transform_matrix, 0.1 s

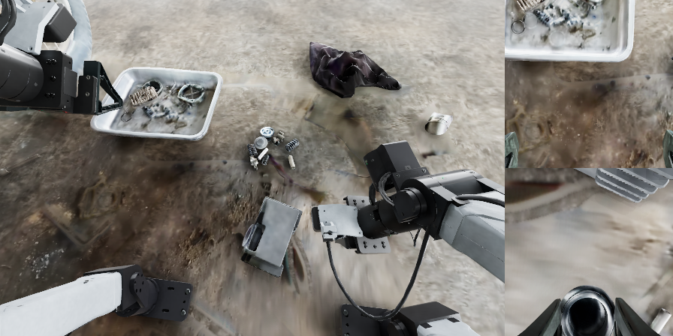R 167 -148 57, -4 32 -95, 99 15 1, 35. L 272 298 310, 46 0 -89, 1 -100 1, 98. Camera 52 -2 562, 44 10 -89, 11 -99 -5
right matrix: -0.147 0.988 -0.035 0.167 0.935 0.151 0.321 -0.148 0.323 0.014 -0.946 0.057; gripper: 0.035
left matrix: 0.887 0.013 0.462 0.272 0.014 -1.000 0.001 0.298 0.462 0.005 -0.887 0.310; gripper: 0.098

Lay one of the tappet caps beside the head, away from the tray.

right matrix: -0.096 0.995 -0.016 0.138 0.892 0.093 0.442 -0.161 0.442 0.028 -0.897 0.056; gripper: 0.024
left matrix: 0.886 0.013 0.463 0.273 0.014 -1.000 0.001 0.298 0.463 0.005 -0.886 0.310
